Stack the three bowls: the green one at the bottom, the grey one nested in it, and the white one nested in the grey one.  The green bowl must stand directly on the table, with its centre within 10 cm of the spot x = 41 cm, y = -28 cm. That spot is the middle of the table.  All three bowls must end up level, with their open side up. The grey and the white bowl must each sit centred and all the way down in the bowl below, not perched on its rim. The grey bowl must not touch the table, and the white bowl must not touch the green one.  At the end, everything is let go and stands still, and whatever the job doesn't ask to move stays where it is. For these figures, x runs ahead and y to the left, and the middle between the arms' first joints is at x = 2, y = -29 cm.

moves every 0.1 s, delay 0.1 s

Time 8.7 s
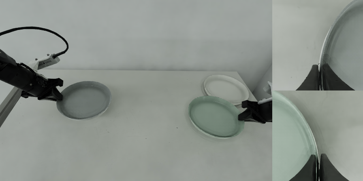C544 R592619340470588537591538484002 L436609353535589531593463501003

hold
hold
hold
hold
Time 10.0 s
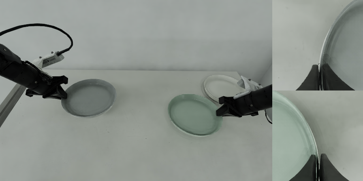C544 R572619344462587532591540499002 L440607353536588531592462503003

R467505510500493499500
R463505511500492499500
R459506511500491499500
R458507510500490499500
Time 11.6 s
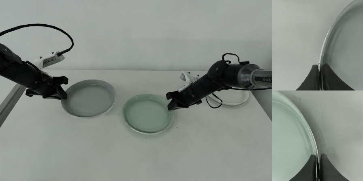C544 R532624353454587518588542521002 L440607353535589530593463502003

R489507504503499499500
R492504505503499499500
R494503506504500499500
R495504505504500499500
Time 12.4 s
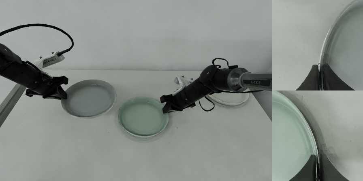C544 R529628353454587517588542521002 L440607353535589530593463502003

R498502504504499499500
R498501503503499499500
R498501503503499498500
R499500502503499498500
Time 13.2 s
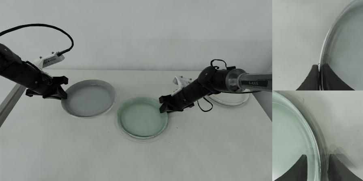C544 R528629354454587519588542522020 L440607353535589530593463502003

hold
hold
hold
hold
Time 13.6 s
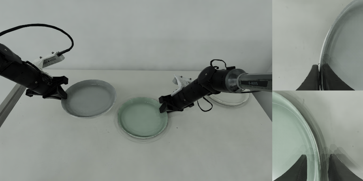C544 R528629354454587519588541523020 L440607353535589530593463502003

hold
hold
R503493501 L515503501500503500500
R506486501 L529506501500506500500
R509479502500501500500 L541509501500508499500
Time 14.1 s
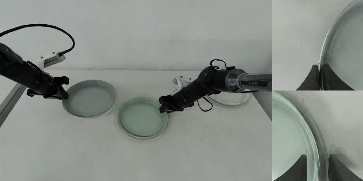C544 R528629354455587519588541523020 L442607352536589529593462500003

R508479502 L530509502500505500500
R512473503500504501500 L530510503500504500500
R516469504500506501500 L534511504500504499500
R520463506500507501500 L539512505501505499500
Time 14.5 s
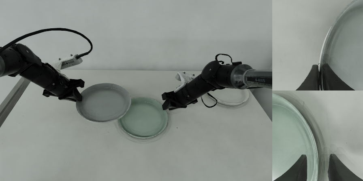C544 R531623355456587520589540522020 L455609352538589525592463491003

R516470505500506501500 L530509505501504499500
R524478505500508501505 L531508506501504499500
R533484505500510500505 L534507508501504500500
R542486507499512500500 L539508509502505500500
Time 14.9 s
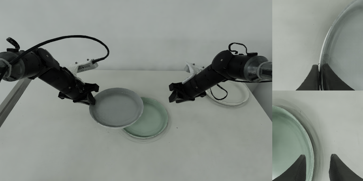C544 R537616357457587523590540516024 L465612351540589522591462486003

R533490504499509500500 L531506508502504500500
R534493503499509501500 L530506508502503500500
R537495504499510501500 L533506508502503500500
R544496505499512501500 L538507509502503500500
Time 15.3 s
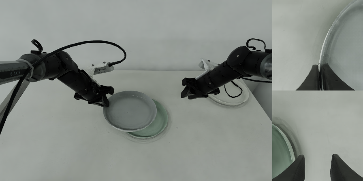C544 R548613359460588528592539507025 L477615352542589519590462481003

R534497504500509501500 L530505508502502500500
R534497503500509501507 L516502507
R536497504500510500507 L505499508503500500500
R543496506500512501500 L499497510504499500500
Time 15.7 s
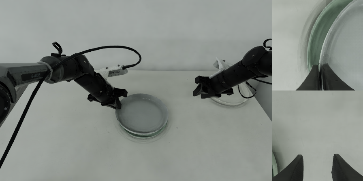C544 R560613361463588531592539498030 L487617351543589516589461478003

R534496505500510501500 L499497510504499501500
R535496505500510501500 L499497509504499501500
R537496506500510501500 L499497509503499500500
R543496507500512500500 L499498507
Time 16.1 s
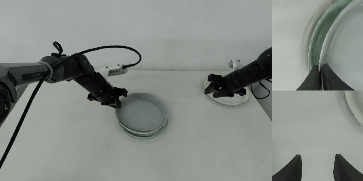C544 R572613363467588535591539488031 L486617352542589518590462477003

R534497506500510500500 L499498504
R535500506499510501500 L499499502
R538501506499510501500 L499499502
R545501507499512501500
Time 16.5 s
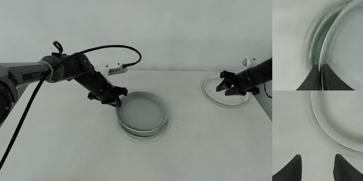C544 R583612365471588539590539479031 L486617353542589519590462477003

R535500505499510501500
R535500505499510501500
R537500506499510501500
R542500507499511500500
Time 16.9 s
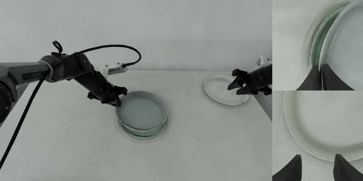C544 R596612367476588541587539469031 L486617354542589519590462478003

R535500505499510500500
R530499504499509501500
R526499503500508501500
R525498504500507501500
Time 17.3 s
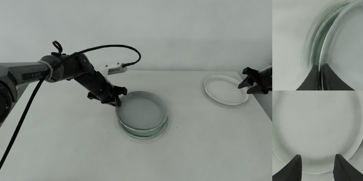C544 R606612369480588543584538461031 L486617354542589519590462478003

R522498503500506500500
R519498503500506500500
R516498502500505501500
R514498502500505501500
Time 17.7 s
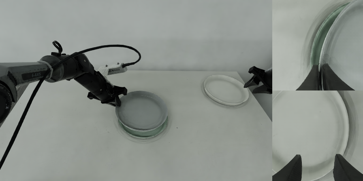C544 R611612370482588543582538457031 L486617354542589519590462478003

R513498501500504501500
R513497502501504500500
R513497502501504500500
R511497501501504500500
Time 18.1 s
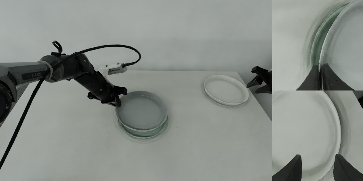C544 R615613370483588544581538455031 L486617354542589519590462478003

R509497501501503500500
R507497501
R506497501
R505496501
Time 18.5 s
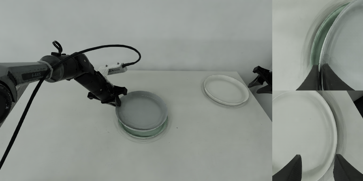C544 R616613370483588544580538454031 L486617354542589519590462478003

R505496501
R504497501
R503498501
R501498501
hold
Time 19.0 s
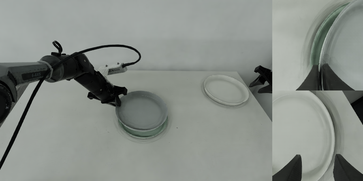C544 R617612371484588544580538453031 L486617354542589519590462478003

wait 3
L502504500501500502500
L504508501502500504500
L505510501503500504500
L504509500502500504500
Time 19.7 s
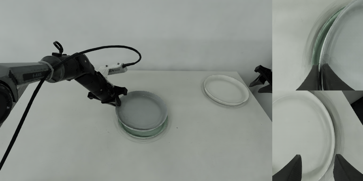C544 R617612371484588544579538453031 L486617354541589521590463477003

L502509499501500503500
L500510498500500503500
L499511498501500503500
L499511497501500503500
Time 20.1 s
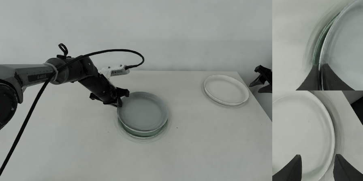C544 R617612371484588544579538453031 L487620355539589522591466477003

L500510497
L500508498
L500506498
L500504498
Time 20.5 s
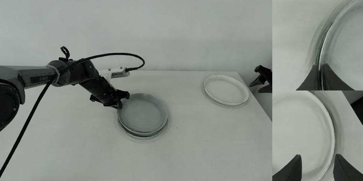C544 R617612371484588544579538453031 L487621355539589522591466477003

L500503498
L500503497500501502520
L500503498500501502520
L499502498500500501512
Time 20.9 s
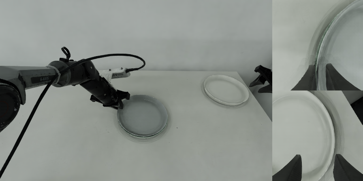C544 R617612371484588544579538453031 L487622354538590522591467476020

L499502499
L499501499
hold
hold
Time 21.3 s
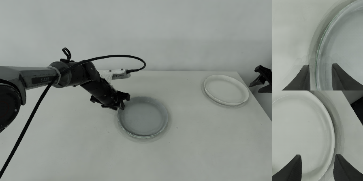C544 R617612371484588544579538453031 L487622354537590522592468477021

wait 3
R507510505 L495488501
R513521510 L491477503
R515527511 L486466503500499500500
R513530509 L481458504499497499500
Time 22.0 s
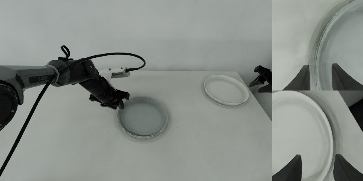C544 R619616373485588545580537453031 L486618354537590523592468477021

R509523507 L481462504499497499500
R504518505 L473470500499495499510
R501515504 L465477496499494499510
R499515504 L459481494499493498505
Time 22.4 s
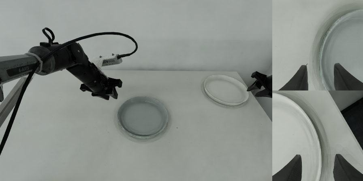C544 R621622375485588544580537453031 L479608355537590524593467480028

R498512502 L470489494498495499500
R497512501499500502496 L470494492498496498500
R495512501 L468497490498496498500
R493512501 L461498488498495498500
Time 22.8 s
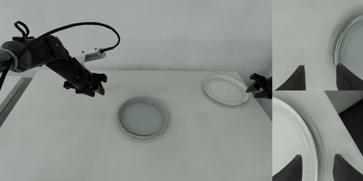C544 R622625376485588544580537452028 L467604353535590527594467488030

R494509501 L470498492498496498500
R494507501 L471498492498496497500
R495507500 L468498490498495497500
R495508499 L462498489498494496500
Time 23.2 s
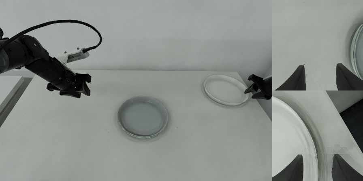C544 R621627376485588545580538453028 L456602352534589529594466493030

R495508499 L472499491498496497500
R495507498499499501495 L487501494498499497500
R495506498499499501495 L498502496498500497500
R495506498 L503503496498501497500
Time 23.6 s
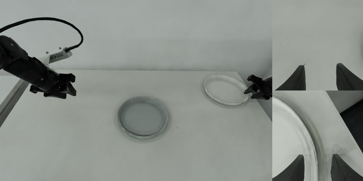C544 R621627377485588545580538453025 L447601350533589531594466498030

R495505498 L504503497497501497500
R496505498 L503502497498501497500
R496504498 L503502498498501497500
R497503499 L502502499
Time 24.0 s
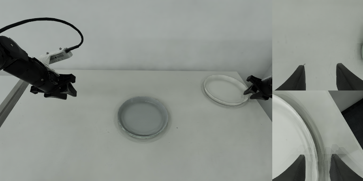C544 R620628376484588544580538453024 L448601349534589531593464498030

R498502499 L501503499
L500503500
L500503500
hold
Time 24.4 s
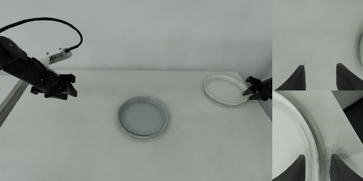C544 R619629376484588544580538453024 L448601349536589530593463498030

R501500500500500500494
R501500500500500500494
R500500500500500500494
hold
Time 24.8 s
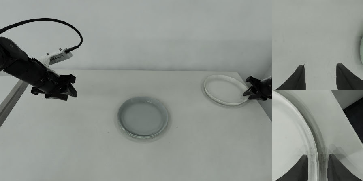C544 R619629376484588544580538453018 L448602349536589529593463498030

hold
hold
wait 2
R500499500500500500494
R501499500500500500494
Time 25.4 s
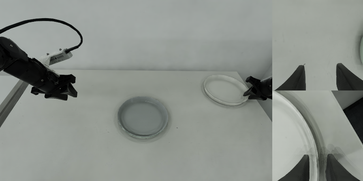C544 R619629376484588544580538453013 L448602349536589529593463498030

R501500500500500500493
R500500500500500500494
R500499500500500500495
hold
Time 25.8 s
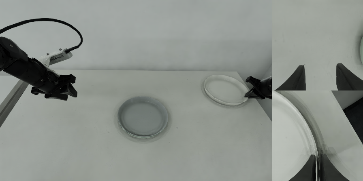C544 R619629376484588544580538453002 L448602349536589529593463498030

hold
hold
R500500500500500500504
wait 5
R500494500
R500489500
R500481500
R501475500
R501472500
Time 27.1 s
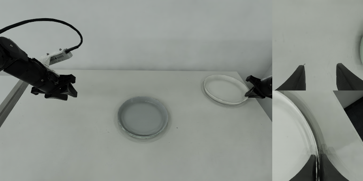C544 R619627376483589543580538453002 L448602349536589529593463498030

R501477500
R502479500
R502480500
R502480501
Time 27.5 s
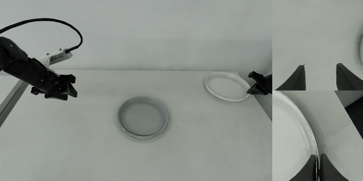C544 R619623376483589543580538453002 L448602349536589529593463498030

R502479501
R502480501
R502480500
R502481500
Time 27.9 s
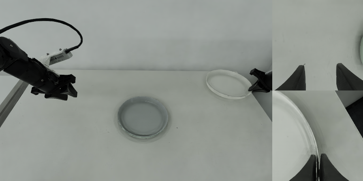C544 R619619376483589542580538453002 L448602349536589529593463498030

R502484500
R503487501
R503489501
R503490501
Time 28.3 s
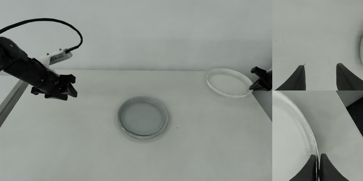C544 R619618376483589543580538453002 L448602349536589529593463498030

R503490500
R502491500
R502492500
R502493501
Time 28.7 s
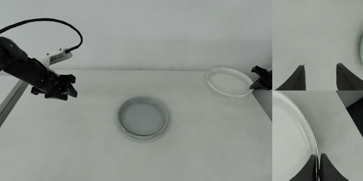C544 R619616376483589543580538453002 L448602349536589529593463498030

R502496500
hold
hold
hold
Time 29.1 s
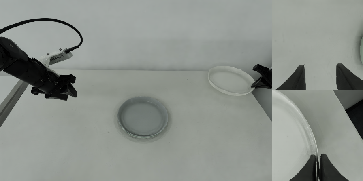C544 R620615376484588544580538453002 L448602349536589529593463498030

hold
R485501496500497500500
R471501492500494500500
R458501489500491500500
R465501495501493501500
R463501496501492501500
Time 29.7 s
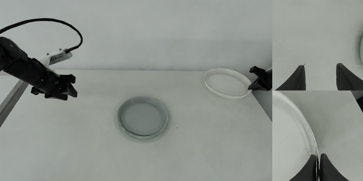C544 R613615373482589542582537457002 L448602349536589529593463498030

R461502494501492501500
R456503491501491501500
R464504494501493501500
R463504494501493501500
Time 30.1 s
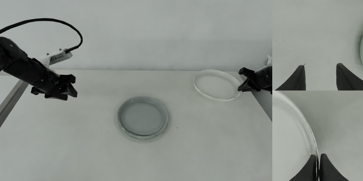C544 R601614370478589540586538465002 L448602349536589529593463498030

R462504493500493501500
R456505490500491501500
R464505493500493501500
R463506492500492501500
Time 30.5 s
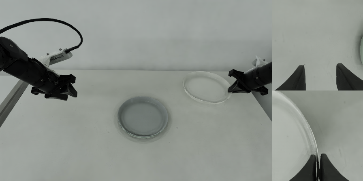C544 R588613367474588539588538473002 L448602349536589529593463498030

R462506492500492501500
R455507489499491501500
R465507492499493502500
R464507491499493502500
